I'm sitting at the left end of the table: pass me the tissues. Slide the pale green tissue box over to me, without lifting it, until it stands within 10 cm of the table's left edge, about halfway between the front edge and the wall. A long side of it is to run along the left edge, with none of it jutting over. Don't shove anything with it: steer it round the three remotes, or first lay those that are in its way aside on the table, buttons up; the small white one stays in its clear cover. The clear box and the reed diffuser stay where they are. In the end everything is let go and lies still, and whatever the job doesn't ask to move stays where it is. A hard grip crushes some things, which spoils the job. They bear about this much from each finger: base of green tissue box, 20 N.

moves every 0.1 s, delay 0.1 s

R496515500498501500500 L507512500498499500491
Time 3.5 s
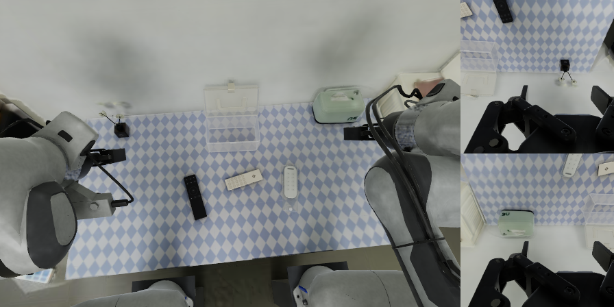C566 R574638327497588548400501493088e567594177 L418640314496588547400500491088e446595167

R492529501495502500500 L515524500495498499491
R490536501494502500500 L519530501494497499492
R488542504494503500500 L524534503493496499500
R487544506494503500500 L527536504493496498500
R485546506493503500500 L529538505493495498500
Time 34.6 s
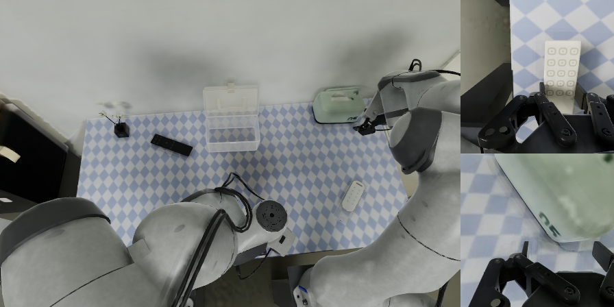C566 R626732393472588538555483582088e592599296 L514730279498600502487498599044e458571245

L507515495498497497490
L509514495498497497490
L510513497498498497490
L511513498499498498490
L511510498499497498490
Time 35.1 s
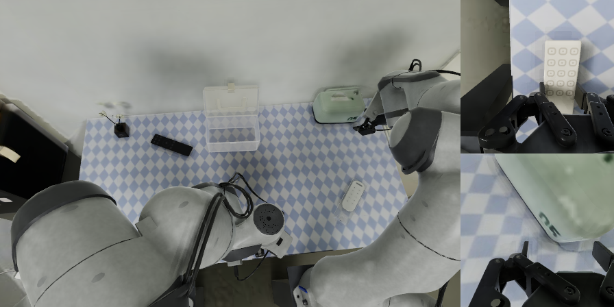C566 R626732393472588538555483582088e592599296 L513733278498600502487498599044e459573250

L512508498498497498490
L512506498498497497522
L511504499499498497522
L510504500499498497522
L509504500499498498515
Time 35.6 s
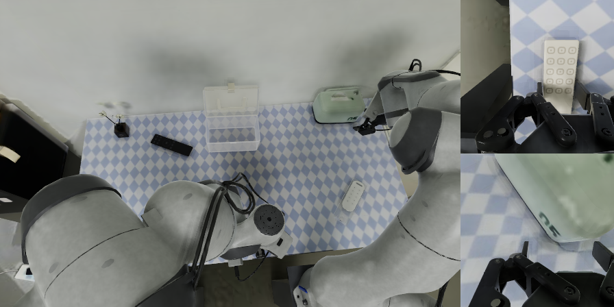C566 R626732393472588538555483582088e592599296 L514735278499600501487498599060e460574253

L508504499499498498506
L506503499
L504502499
hold
hold
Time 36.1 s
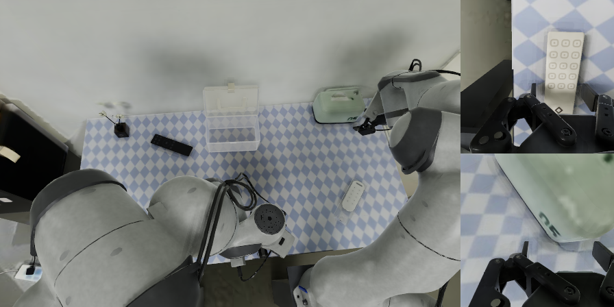C566 R626732393472588538555483582088e592599296 L516736278500600500485500599066e461575255

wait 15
L498500499
L498500499
L498501499
L498501499
L498501499
hold
hold
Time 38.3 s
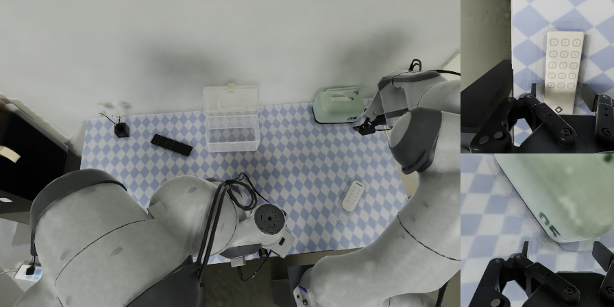C566 R626732393472588538555483582088e592599296 L516736278500600500485500599066e461575255

hold
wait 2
R497500500
R494500500
R492500500
R490500499500499499500
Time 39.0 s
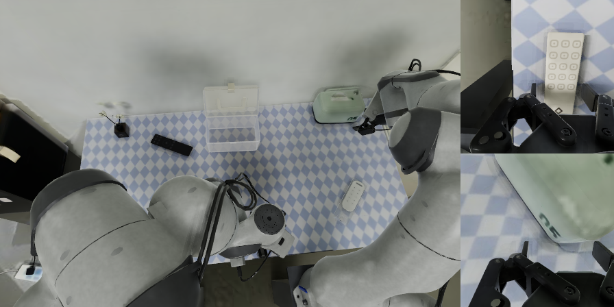C566 R625732393472588538555483582088e591599296 L516736278500600500485500599066e461575255

R490501497
R490501495
R491500493
R491500491500499498500
R492499490
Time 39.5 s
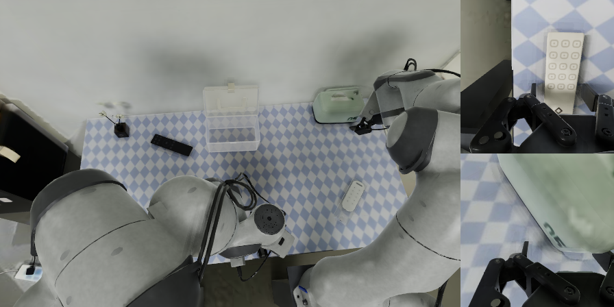C566 R622733393471588537554483583088e590599297 L516736278500600500485500599066e461575255

R491498489501497498500
R489497487501497498500
R489497487501496497500
R488496486501496497500
R487496486501495497500
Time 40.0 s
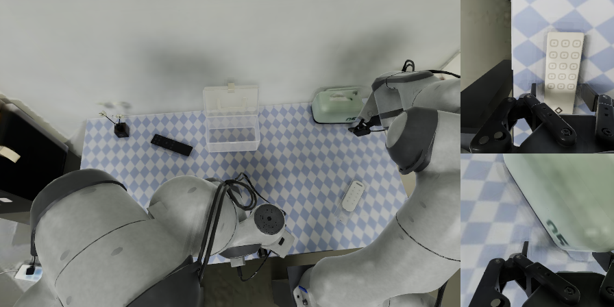C566 R620734391471589536553484584088e590598296 L516736278500600500485500599066e461575255

R488496486501496497500
R488496486501495497500
R488496486501495497500
R488496486501495497500
R488496486501495497500
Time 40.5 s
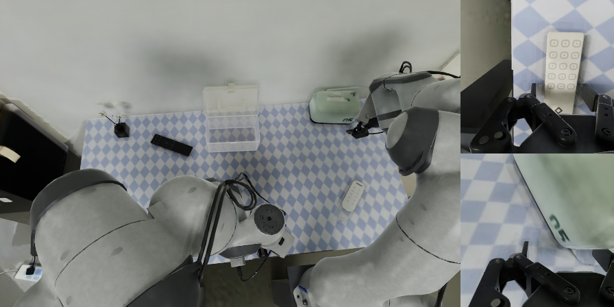C566 R618734389470589535550484585088e589597296 L516736278500600500485500599066e461575255

R488496485501495497500
R489495486501496497500
R489495485501495496500
R489495485501494496500
R489495485501493496500
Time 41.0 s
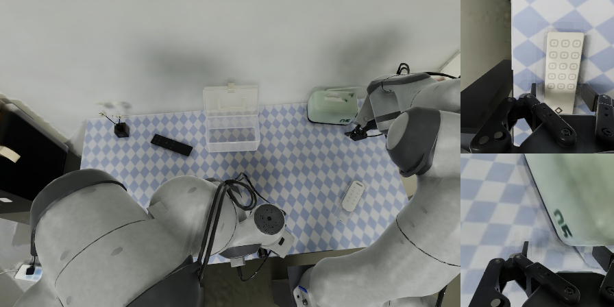C566 R615734387470589533547483587088e588596295 L516736278500600500485500599066e461575255

R489495485501492496500
R489496485500492496500
R490496485500492496500
R490496484500491496500
R490496483500490496500
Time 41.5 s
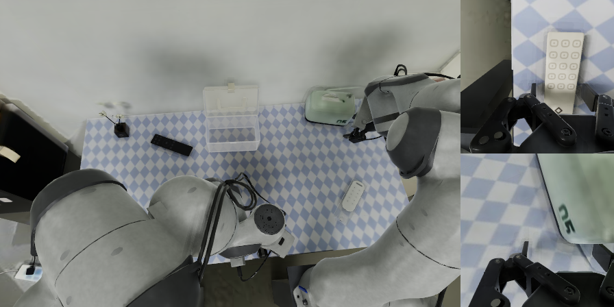C566 R613734385469589532543483589088e587594294 L516736278500600500485500599066e461575255

R490496483500490496500
R490495483500490496500
R489495483500490497500
R489495484500490497500
R488495483500490497500
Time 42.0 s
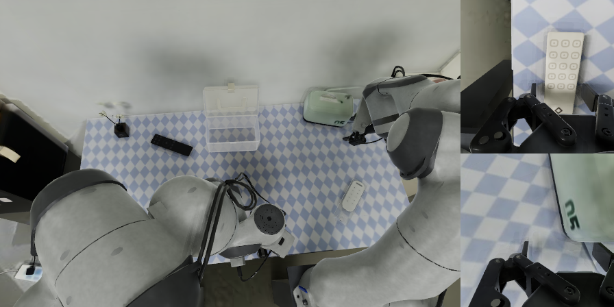C566 R611734382469590530535482592088e586593293 L516736278500600500485500599066e461575255

R488495483500490497500
R488495483500490497500
R488495483500490497500
R488495483500490497500
R488495483500490497500
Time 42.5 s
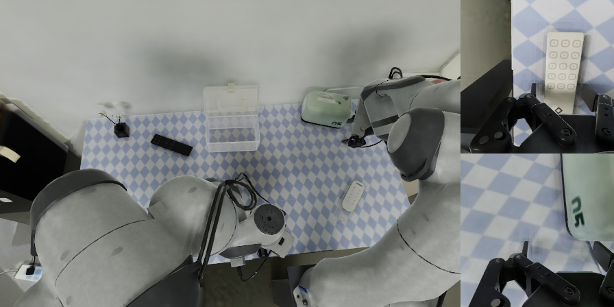C566 R609734379468591528530482594088e586592292 L516736278500600500485500599066e461575255

R488495483500489497500
R488495483500489497500
R488494483500489497500
R488494483500489497500
R488494483500489498500
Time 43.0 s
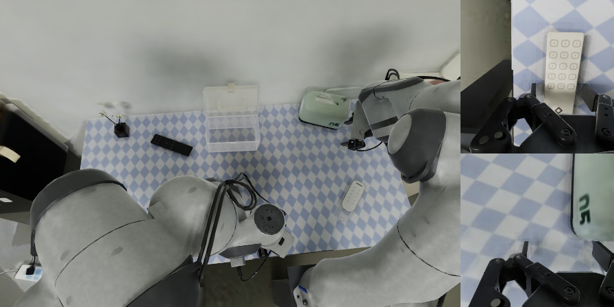C566 R607734376468591525522481596088e585591291 L516736278500600500485500599066e461575255

R488495483500489498500
R488495483500489498500
R488495483500489497500
R488494484500489498500
R487494483501489498500
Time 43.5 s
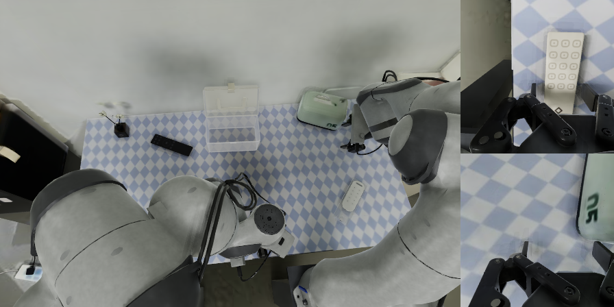C566 R605734374467592522514481597088e585590290 L516736278500600500485500599066e461575255

R487494483501489498500
R488494483501489497500
R488494483500489497500
R489494484500489497500
R489494485501489497500
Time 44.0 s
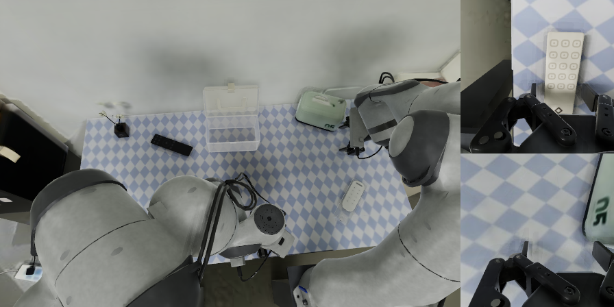C566 R603734371467592520506481598088e584589289 L516736278500600500485500599066e461575255

R491494487501491498500
R493494488501493498500
R494494490500494498500
R495495491500495498500
R495495491500495498500
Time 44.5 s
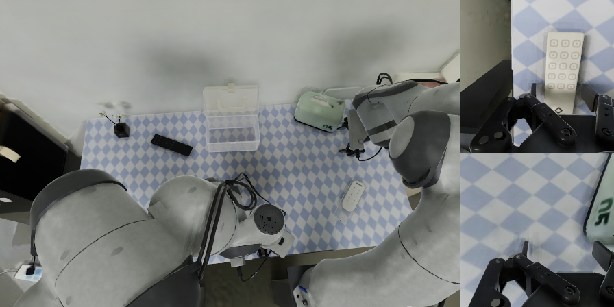C566 R602734370466592519502481598088e583588288 L516736278500600500485500599066e461575255

R495495491500495498500
R496495492501496499500
R498496495
R501497498
R503499500
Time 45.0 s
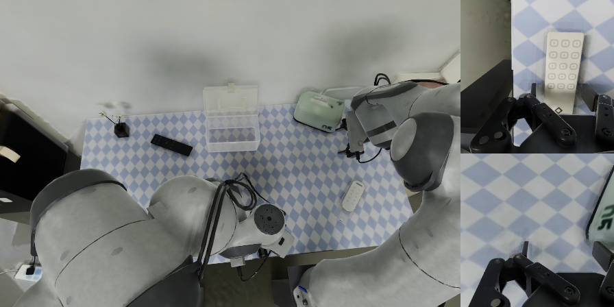C566 R599733367466592518498481598088e583587287 L516736278500600500485500599066e461575255

R504501501
R505502501
R504503501
R502502501
R500502501
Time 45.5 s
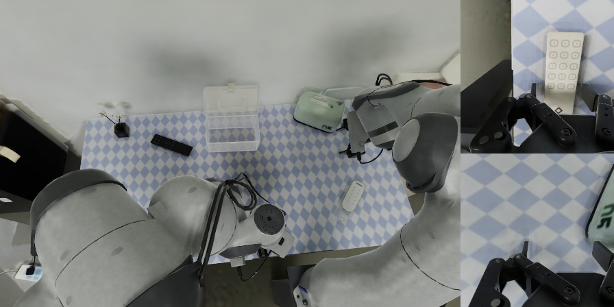C566 R600732367466592518498480598088e583586286 L516736278500600500485500599066e461575255

R500502501
R500503501
R500502501
R500502501
R500502501
R500502501
R500502501
R500502501
R500501502
R500500502
R500500502
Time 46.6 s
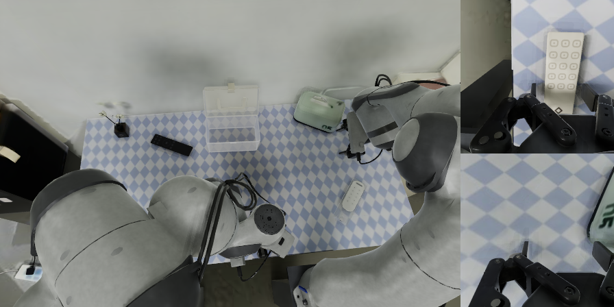C566 R600733367467592518498480598088e583586286 L516736278500600500485500599066e461574254

R500500502
R503500504499502499500 L498485501500500500522
R506500505499503499500 L496470502500500500522
R508501506498504498500 L492460504500500501519
R509502506498504498500 L476458511502498502510e488481411
R510502506497504498500 L464460517504495502500
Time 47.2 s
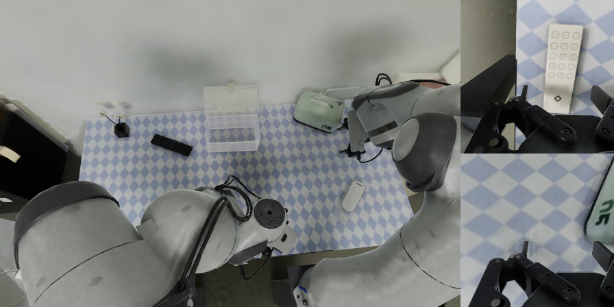C566 R602733368468593519500480598088e583587287 L517728279503600498482503598088e458572245

R510502506497505498500 L457462520505493501500
R508502504498504499500 L465472514504495501500
R507502505498504499500 L467474512502495500500
R508502506497504498500 L468475512501494499500
R509502507497504498500 L466474514500492498500
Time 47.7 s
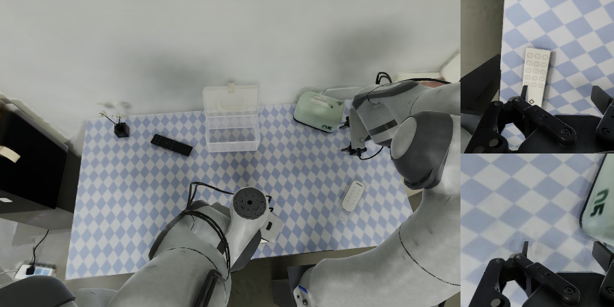C566 R604733370470593519503481598088e584588288 L504718287503600504472497596088e454569223

R507502506497503498500 L473479509500494498500
R507502507497502499500 L473479509500494498500
R507502508497502499500 L472478509500493497500
R508501510496502499500 L468476511499492496500
R506501508496502499500 L475480507499494497500
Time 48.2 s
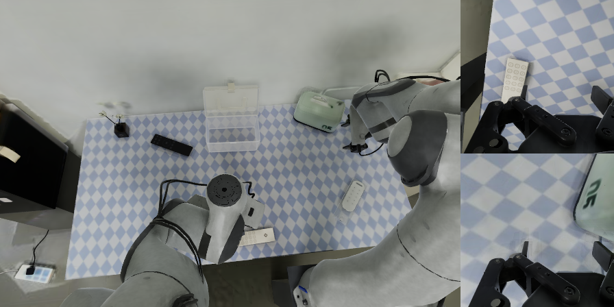C566 R607733374472594518504482598088e583590290 L493710295505600507462496592088e450570212

R504501508496502500500 L473479509499494497500
R504501509496502500500 L471478511499493497500
R504501509496502500500 L466476514499492496500
R504500507496501501500 L472481511499494497500
R504500507496501501494 L471480511500494497500
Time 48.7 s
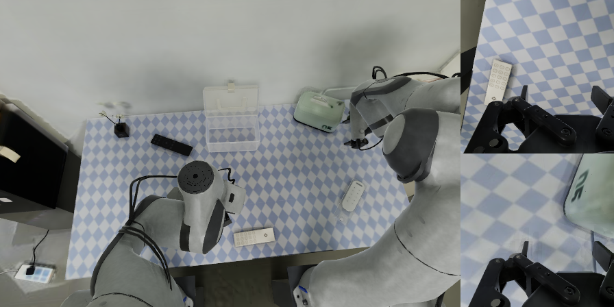C566 R609734378474595517505484599088e583592292 L482703301509599509452496587088e447572203

R504500508496501501494 L470480512500493498500
R505500509495502500500 L465477514499492498500
R504501507496501500500 L471482510499495498500
R503501507496501500500 L471480512499495498500
R503501507496500501500 L471478514499494498500e513505491
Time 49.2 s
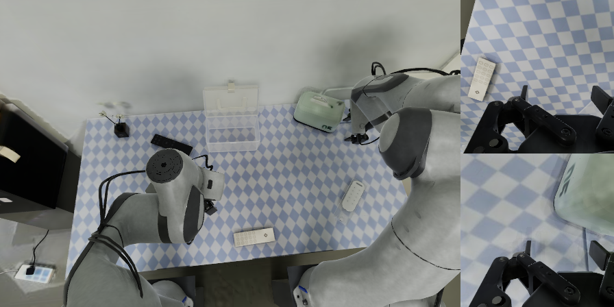C566 R610734381475596516506485599082e583594294 L471696307511599513442496582088e448574197

R504500508495500501500 L467475518499493497500e515504494
R504500506495500501500 L474479515498495498500
R504500506496500500500 L472478514499494497500
R503500506496500500500 L470478513499493497500
R503500507495499500500 L466476515499492496500
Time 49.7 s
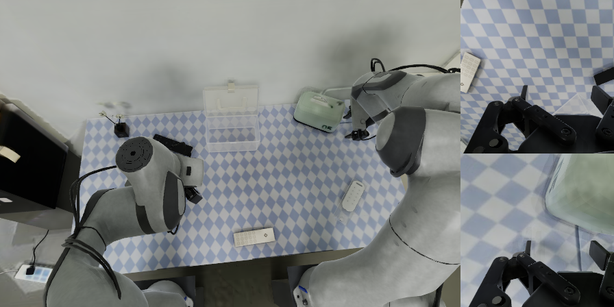C566 R611734384475596513504487599082e584596296 L460689313512598516433496575088e451575195

R502500505495500501500 L473480511498495497500
R503500506496500501500 L470481509498494497500
R503500506496499500500 L467481507498493497500
R504500507495499500500 L461479507499491496500
R503499505495499500500 L469482504499494497500
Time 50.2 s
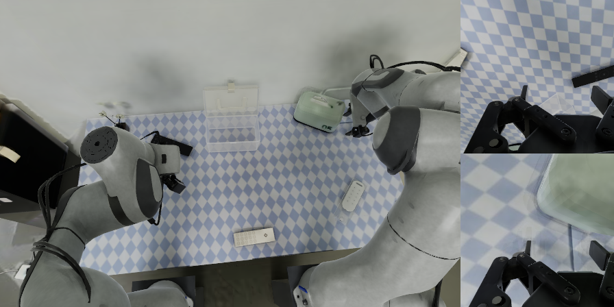C566 R612734387475596511502489599082e584598298 L447683317513597519425497566088e453575194

R502500506495499500500 L467483500499493497500
R502500506495499500500 L465484497500492497500
R503500507495499500500 L459483495501490497500
R503500505496499500500 L467485495500493497500
R502500505496498501495 L466487491501492498500
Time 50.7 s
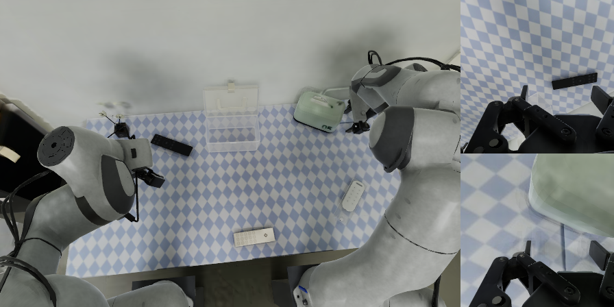C566 R613734391475596508500491600082e584601300 L433677318514596524417498555088e455577193

R501500505496497501495 L465488487501491498500
R501499505496496501500 L459489483502490498500
R502499504496497501500 L468492484501492498500
R501499504497496502500 L468495479501492499500
R501499504497495502500 L467497476501492499500
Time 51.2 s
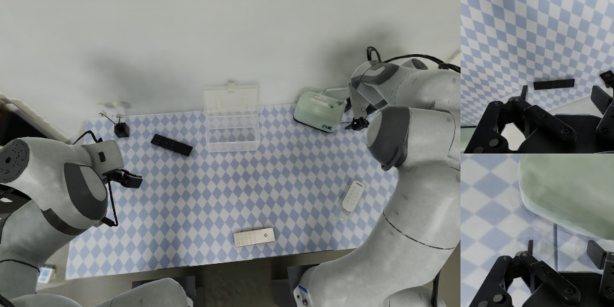C566 R612734393474596506496493600076e584603302 L420674315512595530410498543088e459579190

R501499504497494502500 L463497472502491499500
R502499502497494502500 L471498476501493499500
R501499502498494502500 L471498474501493498500
R500499503498493503500 L470499472501492498500
R499499503498492503500 L465499469502491498500
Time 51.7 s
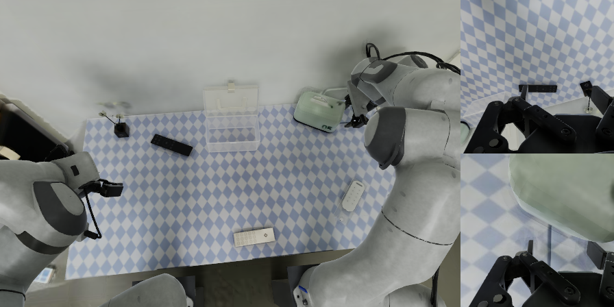C566 R612734396473596504491494599076e585606303 L407673308509593534405497531088e463582187

R500499502498493503500 L472500473501494499500
R499499502498493503500 L472500473502493499500
R498499502498493504500 L471499472502493499500
R497498502499492504500 L465499469502491499500
R498498501499493504500 L472499474501493499500
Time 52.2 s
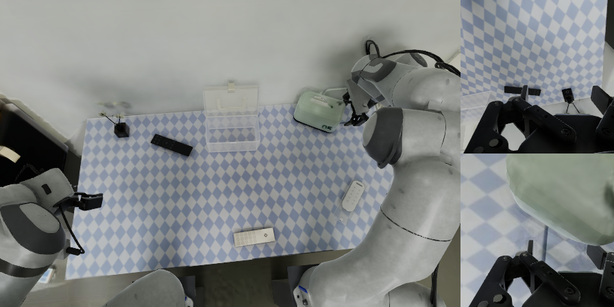C566 R611734397470596501484494598076e586608305 L394673299505592539402497519088e468584187

R498498501499493504500 L471500474502493499500
R498498501499493504500 L470500474502493499500
R497498501499492504500 L464500471502491498500
R498498500499494504500 L471500476502493499500
R498498500499494504500 L468499476502493499500
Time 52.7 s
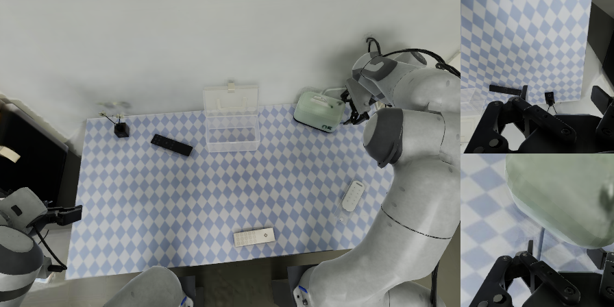C566 R609734399468595499477493597076e587610306 L383672290502590543400499507088e472585188

R498498500499493504500 L464499476502492500500
R497498500499493504500 L461499475502491500500
R498498500499494504500 L464499477501492499500
R499498499498495503500 L467500480500494499500
R500497498498497502500 L470500483499495499500
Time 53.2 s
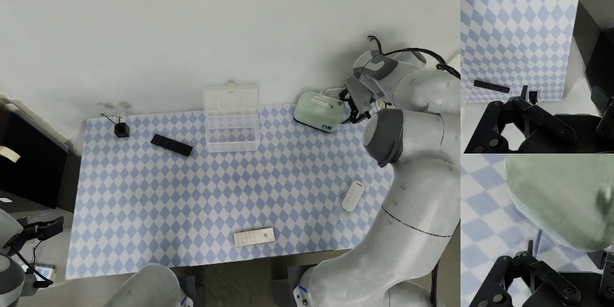C566 R608735399465594498472492596076e588612306 L374672283498588547400499496088e473584190

R500497498498497502500 L473500485499496500500
R500497497499498502500 L476500487499497500500
R500497497 L479500488
R501498497 L481500489499498500500
R501498498 L482500490e491488517
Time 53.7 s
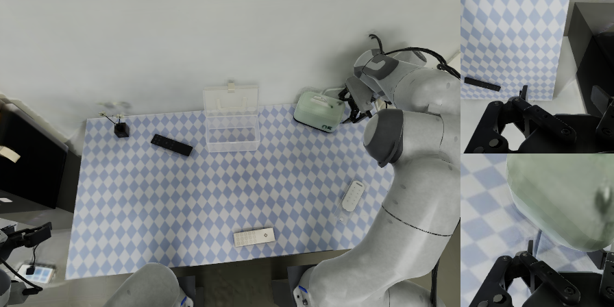C566 R608734399464593496470492595076e588613306 L367672279495587549400500490088e472582192

L482500490499498500500e492488517
L482500490
L484500493
L487500496
L490499498
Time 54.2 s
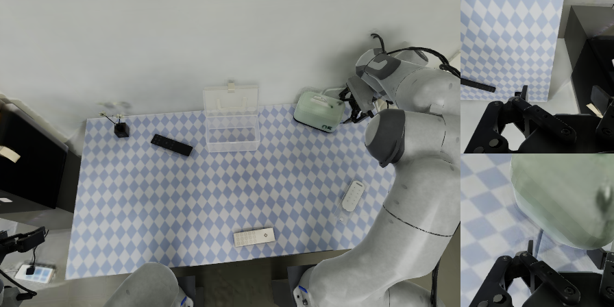C566 R608734399463593496470492595076e589613306 L364672276494588548401499488088e471581194

L491499499
L492499499
L493499499
L495500499
hold
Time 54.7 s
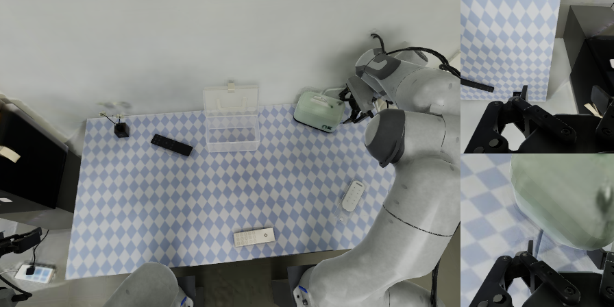C566 R608734399463593496470492595076e589613306 L362672276494587548401499488088e470580196

hold
L502499501
L503499501
L503499501
L503499501
L503499500
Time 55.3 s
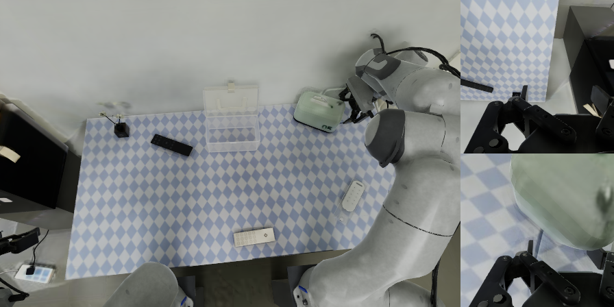C566 R608734399463593496470492595076e589613306 L361672276494588548401500489088e468579197

L503499500
L503499500
L502499500
L502499500
hold
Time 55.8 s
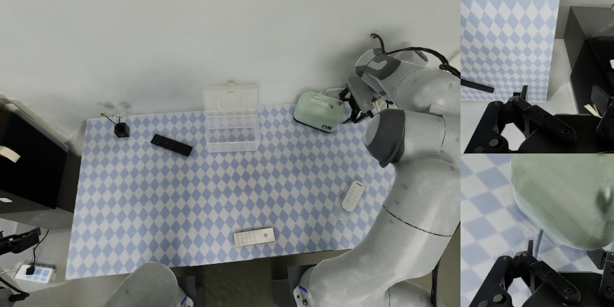C566 R608734399463593496470492595076e589613306 L362672276495588548401500489088e469579197

hold
hold
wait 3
R498501495
R497501490
R494500487501496500500
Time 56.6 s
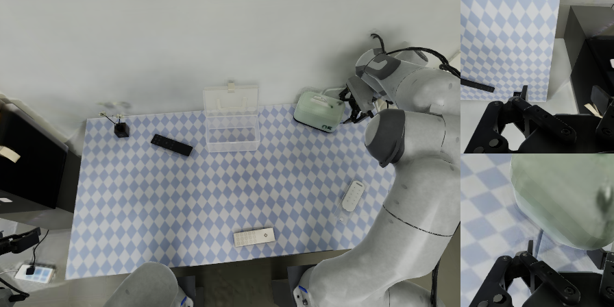C566 R608734399463593496470492595076e589613306 L362672276495588548401500489088e469579196

R491498486502492502500
R488494486504488503493
R487491486505486503493
R485490485506485504492
R484490484506485505500
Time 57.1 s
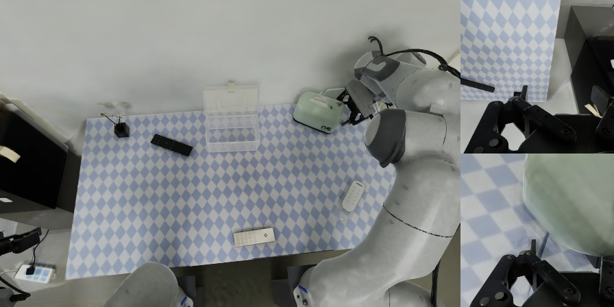C566 R607735396463593495460489591069e589612306 L362672276495588548401500489088e469579196

R485490485505487505500
R487491486505489504500
R488490492506489505495
R488490498507489506495
R487489506510487508493
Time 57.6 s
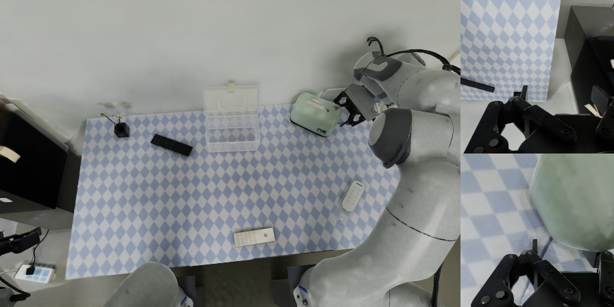C566 R603734395460591495447482583064e589610305 L362672276495588548401500489088e469579196

R486488511512486509500
R486488517514485510494
R485488521515485511500
R485491523516486512492
R485493524516486513500
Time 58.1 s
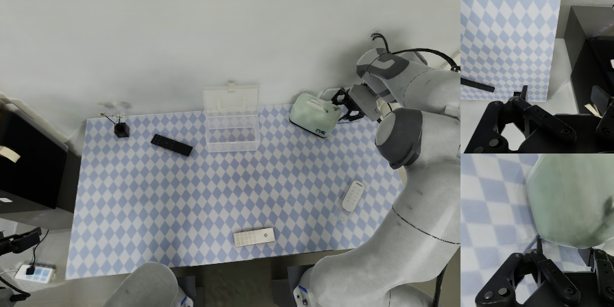C566 R600730399453588500433465566054e593610304 L362672276495588548401500489088e469579196

R483496521514490513490
R480497518513494513494
R478497515511497513489
R477496514511498513494
R478496513511499512489
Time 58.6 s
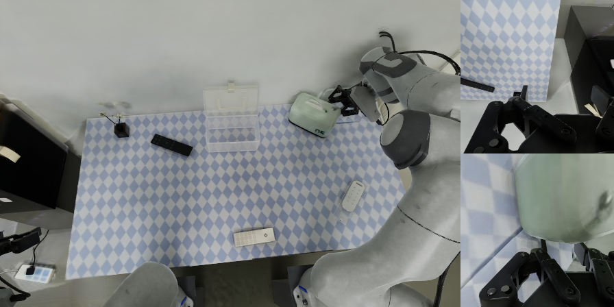C566 R595730404444583506432450554042e596613304 L362672276495588548401500489088e469579196

R479497512511500512494
R482497506508499508500
R484497500504499504500
R483497495501497501508
R480496491500496499508
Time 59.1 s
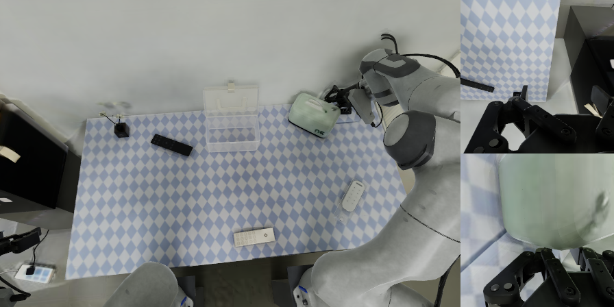C566 R589730406437577510435441548035e597614304 L362672276494588548401500489088e469579196

R479496487498495498510
R478496483497494496500
R479495480496493495509
R480494478496493495505
R482494475495494494511
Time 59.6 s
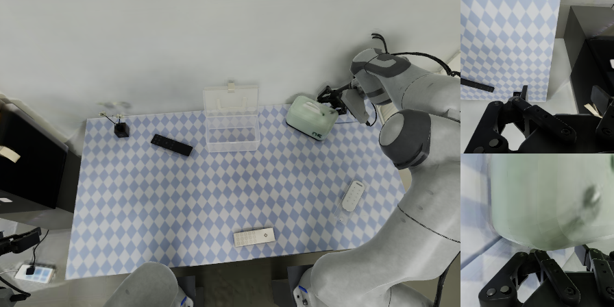C566 R582731404439579504429444543050e594613304 L362672276494588548401500489088e469579196

R484494473494496493507
R484495470493496491513
R484495469493497490508
R483496469493497490514
R484496469493497490508
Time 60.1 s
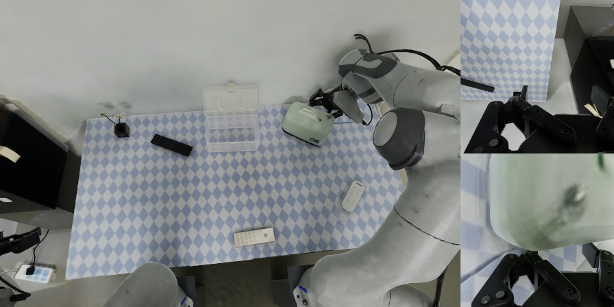C566 R577731398445584495423452541066e590609304 L362672276494588548401500489088e469579196

R489496475495499493506
R491497476496499493508
R492497477496499494508
R493498477496499494506
R493497481497500495500
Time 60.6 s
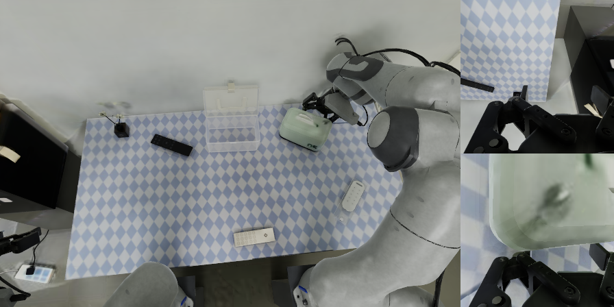C566 R572732391453587488417461540081e585605303 L362672276494588548401500489088e469579196

R494497483497500495506
R494496483497500495506
R494497483497500495505
R493497483497500496500
R494497484497500496500
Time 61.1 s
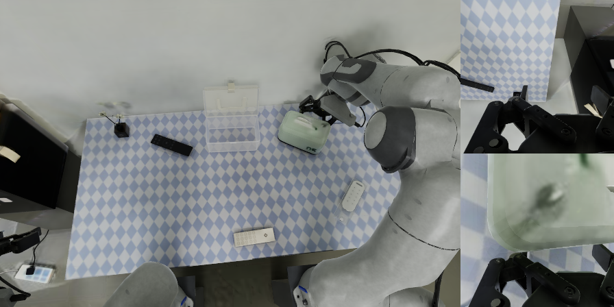C566 R570732388456589485415465539087e583603302 L362672276494588548401500489088e469579196

R496496487498500497500
R497496489498501497500
R498495490
R499495491
R499495491
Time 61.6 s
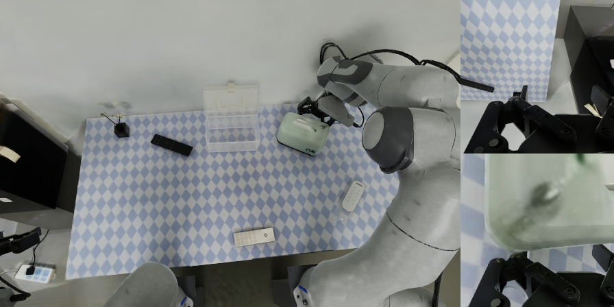C566 R569733386458589484414467540088e581602302 L362672276494588548401500489088e469579196

R499495492
R499496495
R499497497
hold
hold
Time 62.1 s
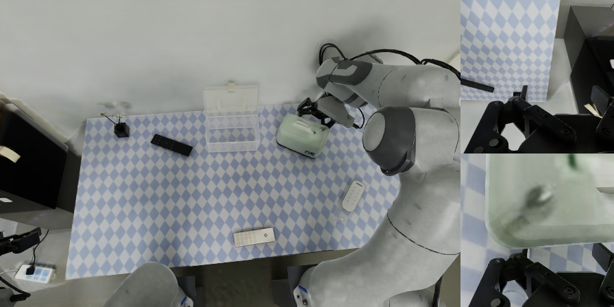C566 R569731384459590483414469541088e581600301 L362672276494588548401500489088e469579196

R500502501
R500502502
R500502502
R500502502
R500502502
R500502502
R500502502
R500502502
R500502502
R500502502
R500502502
R500502502
R500501502
R500501502
R500500502
